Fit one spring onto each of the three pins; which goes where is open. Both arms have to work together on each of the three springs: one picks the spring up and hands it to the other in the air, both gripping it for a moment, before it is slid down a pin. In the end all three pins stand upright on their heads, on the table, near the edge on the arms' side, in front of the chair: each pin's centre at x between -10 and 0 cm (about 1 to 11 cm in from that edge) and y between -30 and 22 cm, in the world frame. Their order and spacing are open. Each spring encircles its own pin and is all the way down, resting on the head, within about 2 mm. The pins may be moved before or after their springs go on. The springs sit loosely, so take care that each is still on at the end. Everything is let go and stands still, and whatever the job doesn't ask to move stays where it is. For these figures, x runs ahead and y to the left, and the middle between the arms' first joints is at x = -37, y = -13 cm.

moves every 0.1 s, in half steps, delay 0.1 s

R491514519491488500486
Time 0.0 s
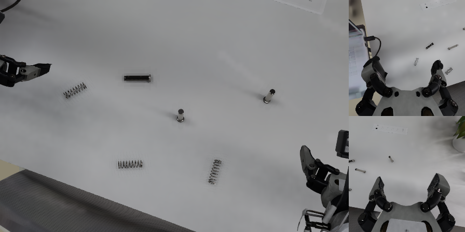C575 R573680287516556581598498482120e549676167 L435680336547560565581500441120e395670221

R480530539484474498487
R480532550481470497479
R483532551481472495486
R481530552482472495479
R480530550481470497486
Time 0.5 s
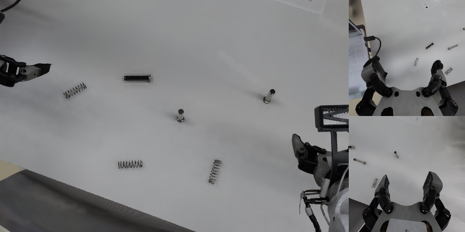C575 R567689298497569572600495508090e557674180 L435680336547560565581500441120e395670221

R480532550481470497479
R484530553481472497486e541468576
R481532552481472497479e540462577
R486530549480470493486
R483534547481472495480
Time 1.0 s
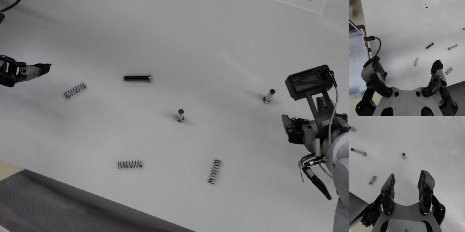C575 R561699310481581555593497536058e565668198 L435680336547560565581500441120e395670221

R482530545486478497486
R485526535488484498492
R490524526494490501494e511474535
R491522519498494501495e513480520
R500524509
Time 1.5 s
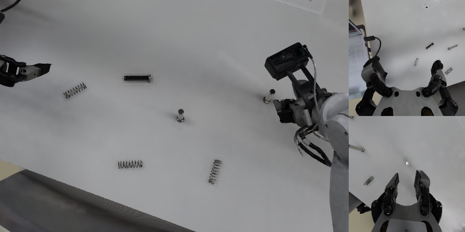C575 R557706317475585546587500549041e566662211 L435680336547560565581500441120e395670221

R499518507497498499500
R496514506
R495512509
R497512508497498499500
R496512506
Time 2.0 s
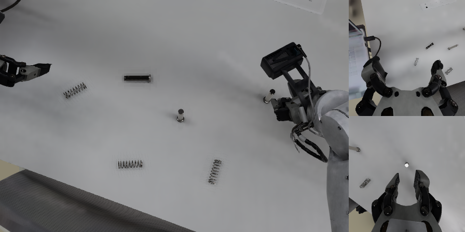C575 R556710319475586544587500550040e566660213 L435680336547560565581500441120e395670221

R497510508
R497506503
Re509494500
Re509494500
hold
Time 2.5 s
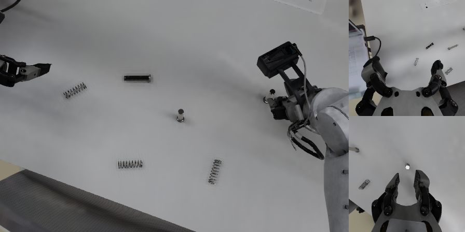C575 R555712320474587543586501550040e566659214 L435680336547560565581500441120e395670221

hold
hold
R496512511
R492520517
R487524514
R490518513
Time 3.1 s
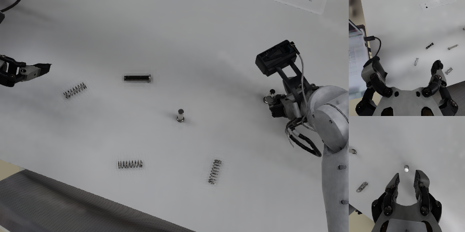C575 R555715323475587543587500550040e565658216 L435680336547560565581500441120e395670221

R493514509
R494514507
R495514504
R495514504
R495512504
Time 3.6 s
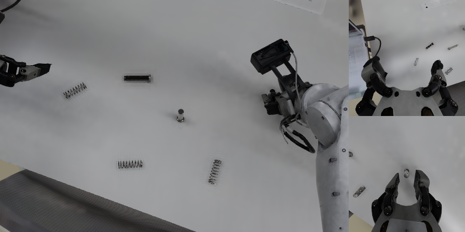C575 R554718324475587543587500550040e563657218 L435680336547560565581500441120e395670221

R494510502500498500488
R498508501500498500488
R498504501500498500465
R498502501500500500470
R498500501500500500485
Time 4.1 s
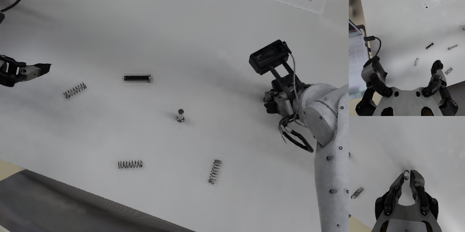C575 R553720325474587543586500551013e563657219 L435680336547560565581500441120e395670221

R498500501500500500489
R497500499500500500489
R497500499500500500489
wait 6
R500472500
R500442500
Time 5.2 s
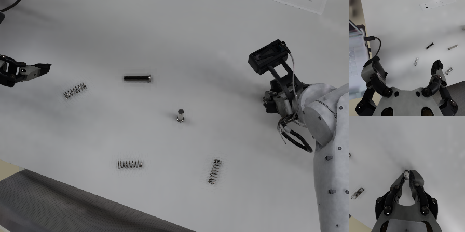C575 R553719324475587543586500551012e563657219 L435680336547560565581500441120e395670221

R495416498503502501490
R488408492502506499490
R464444478502512499490
R448482466503516501490
R441504454500516500490
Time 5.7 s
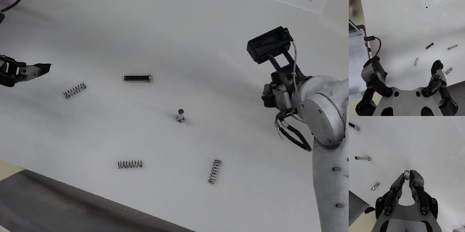C575 R546703320479587545590500543012e563660214 L435680336547560565581500441120e395670221

R442506456500516500490
R438508457501516502490e497524462
R438512457501518502490e500520465
R442512456501516497490
R439512454500516500490
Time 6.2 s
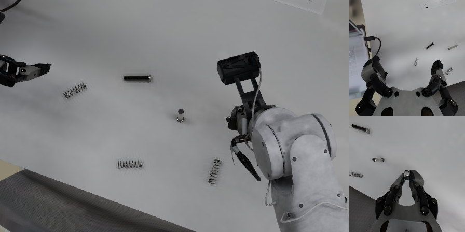C575 R533705309488587549597499525012e560668205 L435680336547560565581500441120e395670221

R435512456501516502490
R438512457500516500490
R435512456498516501490e486512482
R435510456501516502490e489508485
R440510456502514499490
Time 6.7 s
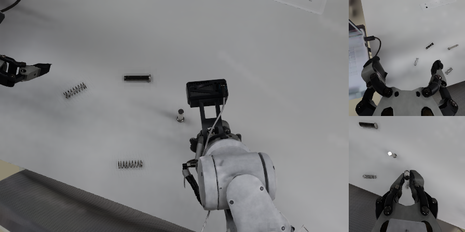C575 R519707300495586550600501510012e554672199 L435680336547560565581500441120e395670221

R441514454500516500490
R437512455498516501490
R435512456498516501490
R439510459500516500490
R445510463500514500490
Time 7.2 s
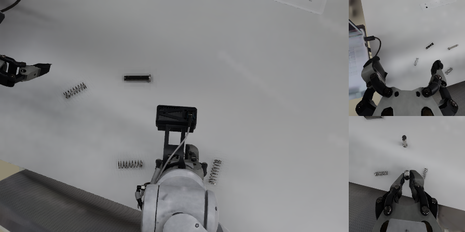C575 R503710287505586550600500491012e545676194 L435680336547560565581500441120e395670221

R460508474498508501490
R475518482498504501490e443514464
R484524489500506500490e436514453
R484530483497506503490
R489524490
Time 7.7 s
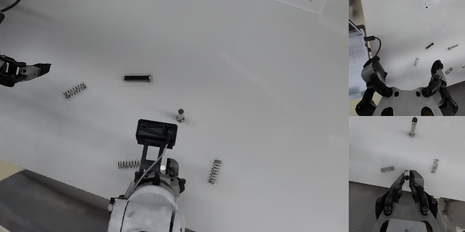C575 R496714283507587550599500485012e534678188 L435680336547560565581500441120e395670221

R493516494500504500490e459504470
R494512496e449502468
R495516493
R501518497
R502516499e475500482
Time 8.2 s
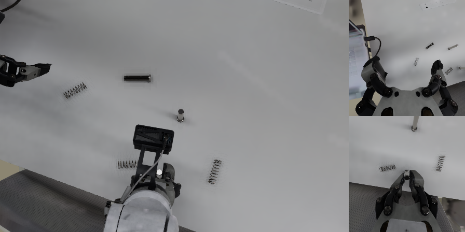C575 R495717282508586550599500484012e527678184 L435680336547560565581500441120e395670221

R502514499e470498480
R499510498
hold
R501500502500500500529
R503500501500500500529
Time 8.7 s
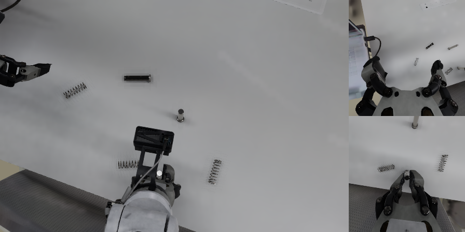C575 R495719282508587549599500484018e524678181 L435680336547560565581500441120e395670221

R503500501500500500521
hold
hold
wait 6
R498466501512490497500
R498432501524482496500
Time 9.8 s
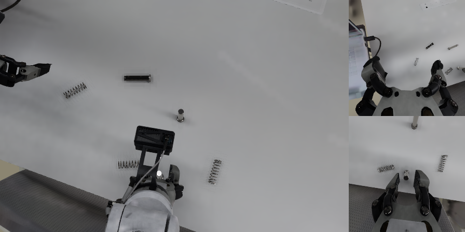C575 R495718282507586551599500485039e525678180 L435680336547560565581500441120e395670221

R516430497524490500500
R535442491519500505500
R555478487507510510500e509498455
R565512485495516513500e499498463
R569526483488518514500
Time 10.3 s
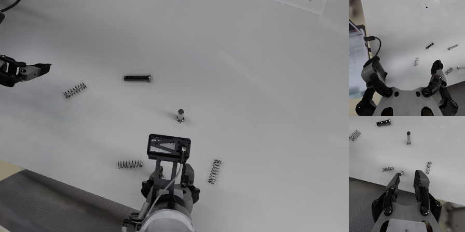C575 R505707280503579562599508485039e531679172 L435680336547560565581500441120e395670221

R569526488488516514494
R565528489488514514494
R557526491489512509500
R541518493492510506500
R524522500492506506500
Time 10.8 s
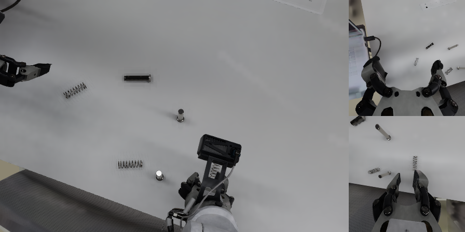C575 R519713278501584554595516473033e533679170 L435680336547560565581500441120e395670221

R515526504491502504500
R511524506493500503500
R507518506494500502500
R507514506494502502500
R504512505494500502500
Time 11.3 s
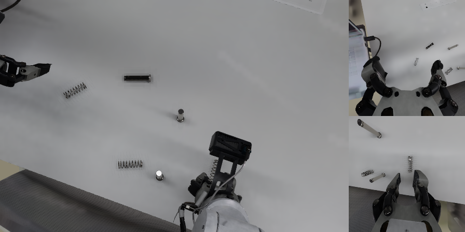C575 R521718279499587549594517471033e533679172 L435680336547560565581500441120e395670221

R504512505494500502500
R504514505
R504510505496500502500
R503506503
hold
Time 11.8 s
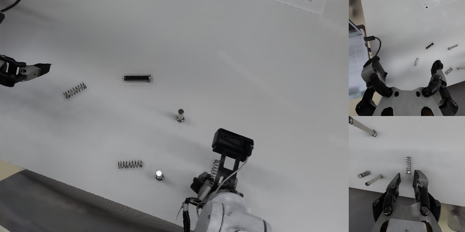C575 R522721279498589545594517471033e534679174 L435680336547560565581500441120e395670221

hold
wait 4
R500510504
R501520506
R502522504
R501514502
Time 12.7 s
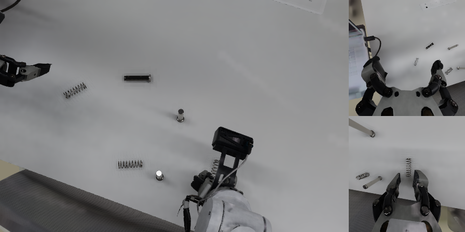C575 R523724281497589545594518471033e533679175 L435680336547560565581500441120e395670221

R501512502
R501514502
R500516500
R500512500
R499508498500502500495
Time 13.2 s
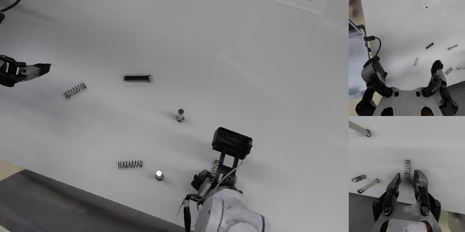C575 R523727281498589545594518471033e533679175 L435680336547560565581500441120e395670221

R499508498500502500495
R499508498500500500485e511500500
R501506497500500500487e513500501
R501504497499500498476
R499502498499500498482
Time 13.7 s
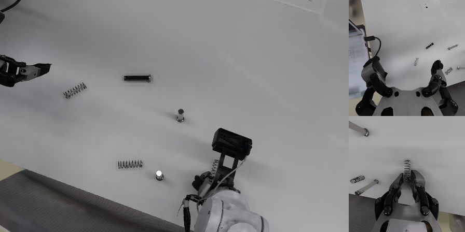C575 R523728281498589546594518470015e534679175 L435680336547560565581500441120e395670221

R499502498500500500486
R501502497498500501486
R502502499498500501486
hold
hold
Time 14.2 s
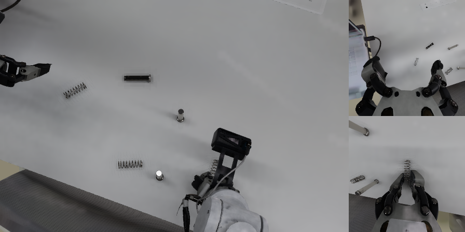C575 R522728281497589545594518470015e534679175 L435680336547560565581500441120e395670221

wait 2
R498474501504496498490 L522504486500510496492
R496446502506490498490 L542508471500522489493
R487442510514480498490 L550514463497526488488
R483456516523472497490 L546516465497524488492
R481470512523470497490 L548514466497524488488
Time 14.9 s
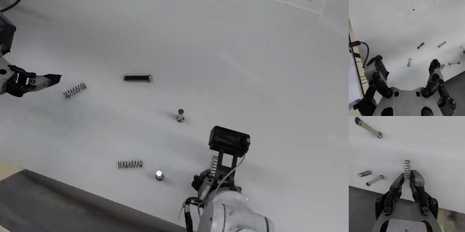C575 R521719283493585552597518485015e538679173 L445681329562555555569494428107e394670220

R480476509521470498490 L547516467498524490492
R482476510521470498490 L548514466498524490488
R482478510521470498490 L548514464497524488491
R482478510522470499490 L548514464497526488488e475490507
R482478508522470499490 L548514466497526488492e468486512
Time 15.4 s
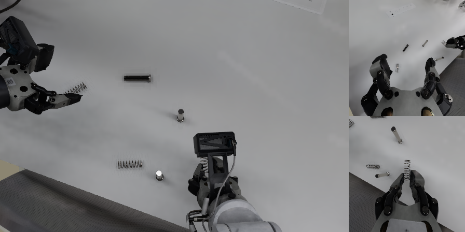C575 R516714285479575563598517513015e545678169 L456683321577549540552487416091e393669220

R484478509521472498490 L548518464498524490488
R482478510521472498490 L548516464498524490491
R483476512523470497490 L550510465499526487488e478488525
R483478512523470497490 L551510467499526487491e471484530
R483478512521470498490 L548516464498526490488
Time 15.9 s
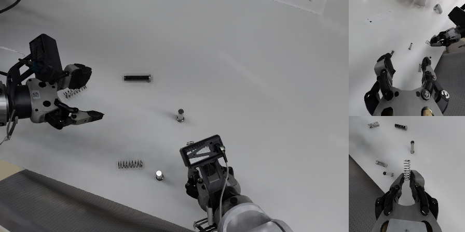C575 R511709288460561568589508545015e554675168 L470687311590539518527481406070e388667225

R481478511521470498490 L548514466498524490492
R483478512521470498490 L549510468497524488488e494492535
R483478512521470498490 L551508467497526488491e467470556
R484478513523472497490 L546514465498526490488
R485480511520474496490 L542516467499524492492
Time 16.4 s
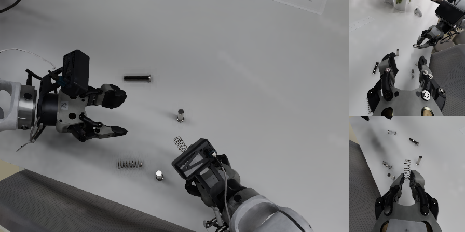C575 R507704290444551566575497566015e561673171 L482688303596529499505478403054e385663234

R490488507512482497490 L527514477498516496495e481468552
R492488508510486498490 L521512482501514497491
R489486505511484500490 L521510484500512496492
R490488507511486500490 L521508484498512496500
R492490506508490499490 L517506488499510498500e498478536
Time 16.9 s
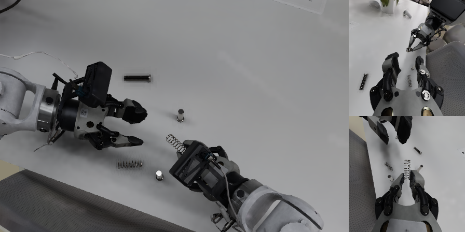C575 R505701291435545561563488576015e565672175 L490691297596523485490477403041e381657246

R493492503506492499490 L511504491501508497500
R494492502504494500490 L507504495
R493492503506490499490 L504504498
R487486506511484500490 Le490476522
R488486507513484499490e527484527 Le485470526
